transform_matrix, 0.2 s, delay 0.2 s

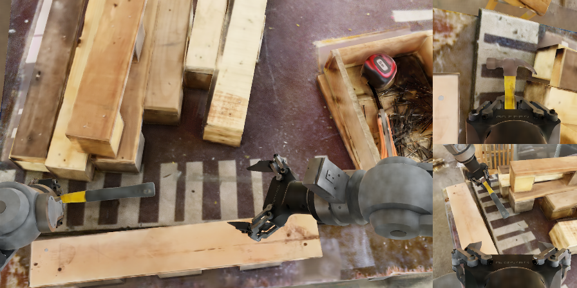R 329 -17 194, 30 63 -71, 90 -43 0, 101. L 401 335 47, 37 6 -93, 93 2 37, 18. Camera 98 44 979, 39 -4 -92, -10 -99 0
right matrix: 0.305 0.902 0.305 0.329 0.641 -0.431 0.635 -0.017 0.704 0.002 -0.710 0.194; gripper: 0.101
left matrix: -0.044 0.929 0.369 0.401 0.998 0.023 0.063 0.335 0.050 0.370 -0.928 0.047; gripper: 0.018

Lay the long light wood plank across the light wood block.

right matrix: 0.304 0.903 0.305 0.329 0.638 -0.430 0.638 -0.016 0.707 0.001 -0.707 0.196; gripper: 0.102
left matrix: -0.068 0.948 0.311 0.405 0.995 0.044 0.085 0.338 0.066 0.315 -0.947 0.020; gripper: 0.000
